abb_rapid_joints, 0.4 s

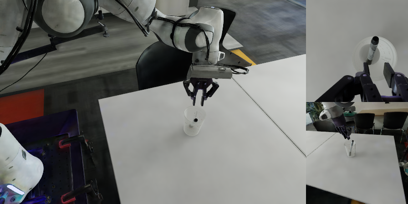R joints 12 42 -4 -86 -13 119 -52, 675 42 168, -12 -27 -96, -91 41 0, 28. Camera 301 -435 766, 25 65 -72, 94 -35 1
MoveAbsJ [11.7,42.2,-4.4,-85.7,-12.6,118.8,-52.4], vmax, fine, tool0;
g_MoveTo 28.1;

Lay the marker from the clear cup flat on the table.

MoveAbsJ [11.6,42.5,-4.8,-87.3,-12.7,120.7,-51.9], vmax, fine, tool0;
g_MoveTo 29.0;
